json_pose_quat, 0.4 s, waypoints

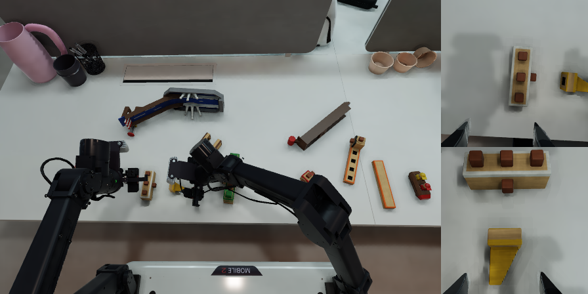R 294 159 51, 3 68 -74, 100 -4 1, 55. L 264 304 160, 38 1 -93, 3 -100 1, 49. Camera 2 7 865, 46 4 -89, 1 -100 -4
{"right": {"position": [0.294, 0.159, 0.051], "rotation": [0.250, -0.670, -0.647, -0.263], "gripper": 0.055}, "left": {"position": [0.264, 0.304, 0.160], "rotation": [0.000, 0.981, 0.017, 0.192], "gripper": 0.049}}

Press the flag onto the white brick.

{"right": {"position": [0.293, 0.162, 0.052], "rotation": [0.254, -0.671, -0.644, -0.267]}, "left": {"position": [0.265, 0.304, 0.160], "rotation": [0.000, 0.981, 0.016, 0.192]}}
